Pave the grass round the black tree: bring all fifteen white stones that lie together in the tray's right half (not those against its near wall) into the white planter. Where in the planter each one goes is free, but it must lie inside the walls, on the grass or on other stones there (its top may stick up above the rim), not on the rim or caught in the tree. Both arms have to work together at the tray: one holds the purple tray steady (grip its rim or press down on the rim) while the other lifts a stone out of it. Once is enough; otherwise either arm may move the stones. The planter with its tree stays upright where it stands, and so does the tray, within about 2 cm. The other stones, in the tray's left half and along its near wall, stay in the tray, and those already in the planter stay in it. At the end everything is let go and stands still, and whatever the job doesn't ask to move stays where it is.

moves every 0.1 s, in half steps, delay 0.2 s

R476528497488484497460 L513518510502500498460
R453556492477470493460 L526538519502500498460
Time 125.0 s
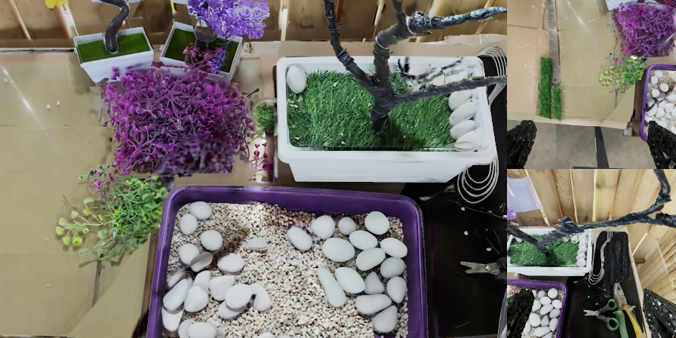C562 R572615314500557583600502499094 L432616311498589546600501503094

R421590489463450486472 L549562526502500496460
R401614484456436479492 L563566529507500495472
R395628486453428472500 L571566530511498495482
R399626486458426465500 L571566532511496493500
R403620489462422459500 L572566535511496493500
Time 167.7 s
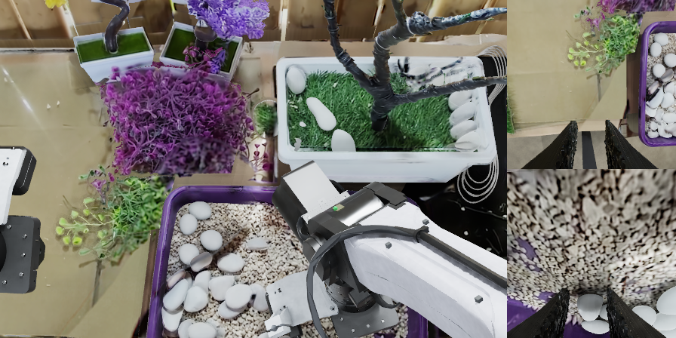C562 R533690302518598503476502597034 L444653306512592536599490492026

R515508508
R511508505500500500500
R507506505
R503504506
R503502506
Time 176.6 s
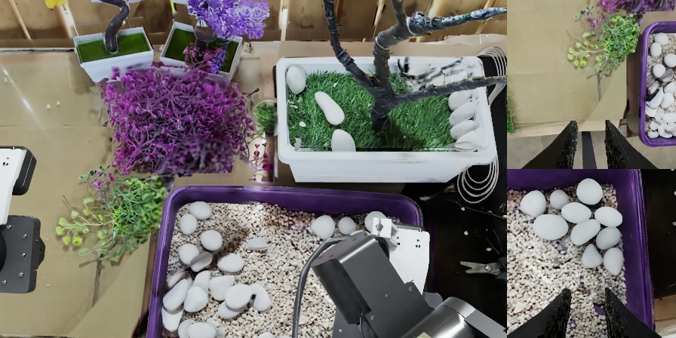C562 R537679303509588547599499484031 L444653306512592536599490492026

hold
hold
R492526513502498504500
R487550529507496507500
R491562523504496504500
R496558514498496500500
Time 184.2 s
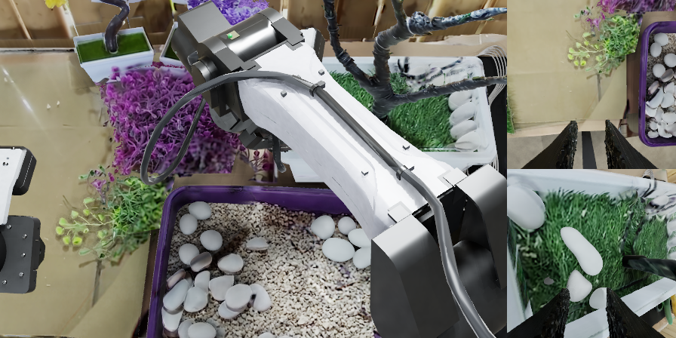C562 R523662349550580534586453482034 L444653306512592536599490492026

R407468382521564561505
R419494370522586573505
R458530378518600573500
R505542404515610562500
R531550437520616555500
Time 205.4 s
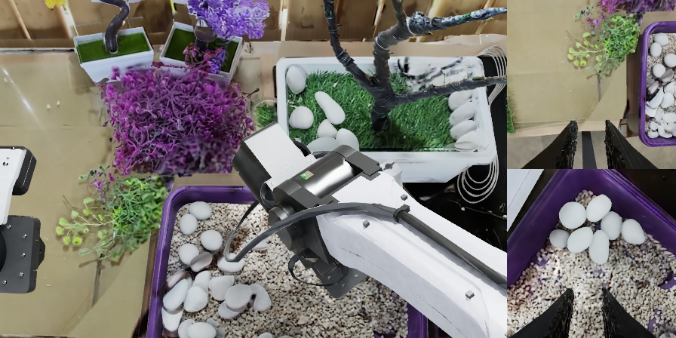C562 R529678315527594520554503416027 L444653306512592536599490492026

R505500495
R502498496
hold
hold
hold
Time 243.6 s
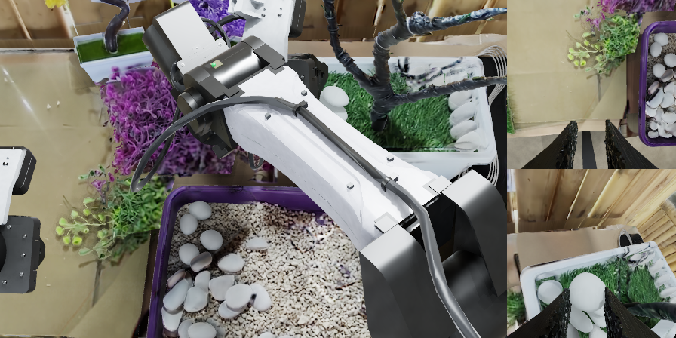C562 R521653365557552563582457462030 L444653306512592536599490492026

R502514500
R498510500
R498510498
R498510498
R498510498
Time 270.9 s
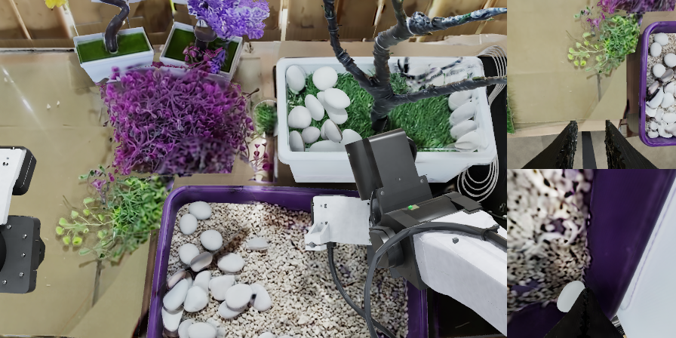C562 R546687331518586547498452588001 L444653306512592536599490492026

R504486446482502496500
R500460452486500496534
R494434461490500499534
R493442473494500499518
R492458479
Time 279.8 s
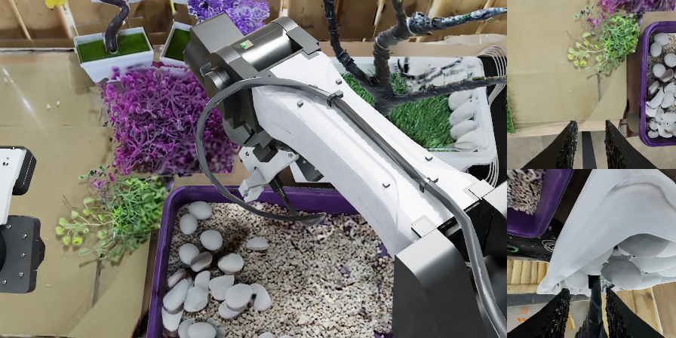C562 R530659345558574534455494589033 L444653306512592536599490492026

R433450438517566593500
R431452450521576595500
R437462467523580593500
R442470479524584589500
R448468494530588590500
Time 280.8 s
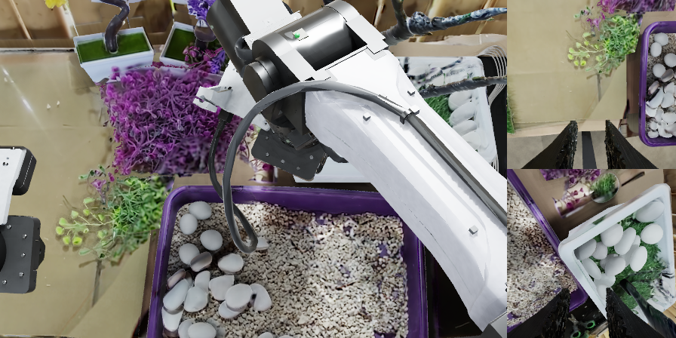C562 R517652340515593535548463579033 L444653306512592536599490492026

R457454519557572565500
R459462505549554548500
R468464502534534534500
R477462505525522525500
R485462506520512520500
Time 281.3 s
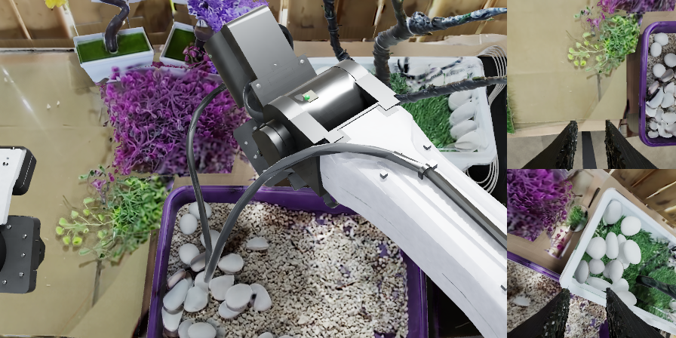C562 R513651342508584553585466540033 L444653306512592536599490492026

R486464502518508518500
R486466500514504516500
R486468496515504514500
R488472497511502511500
R490482497507500509500
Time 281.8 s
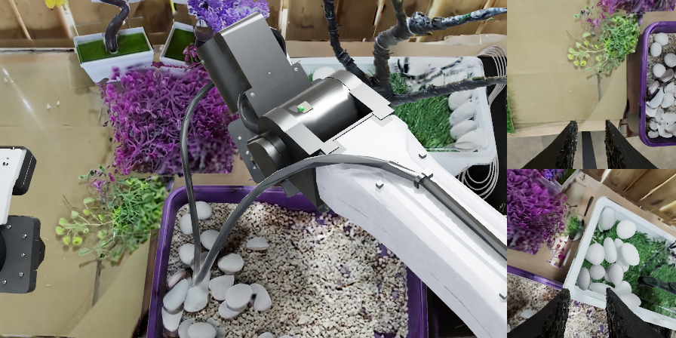C562 R512649343508581558590469531033 L444653306512592536599490492026

R494494499
R498504500
R498506498
R498504498
R498504498
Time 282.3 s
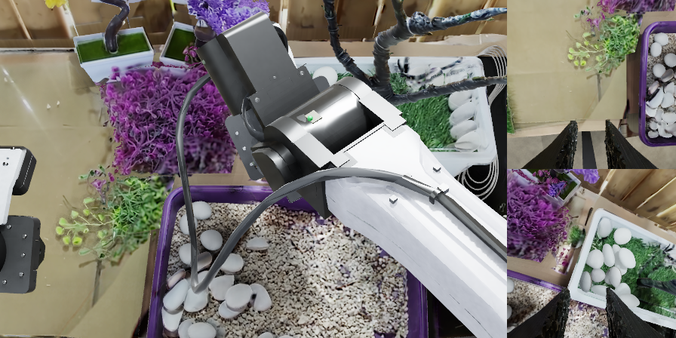C562 R511646343505578562591472529033 L444653306512592536599490492026

R498504498
R498504498
R498504500
hold
hold
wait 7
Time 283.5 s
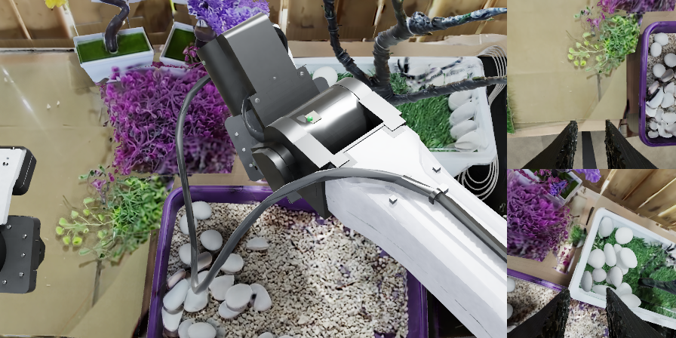C562 R511646343504579561591472529033 L444653306512592536599490492026

hold
hold
hold
hold
hold
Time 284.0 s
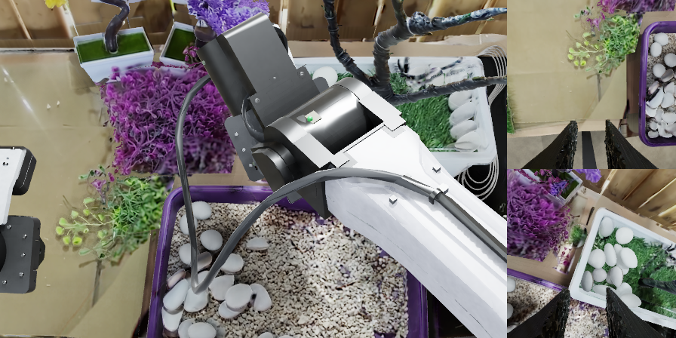C562 R511646343504579561591472529033 L444653306512592536599490492026

done
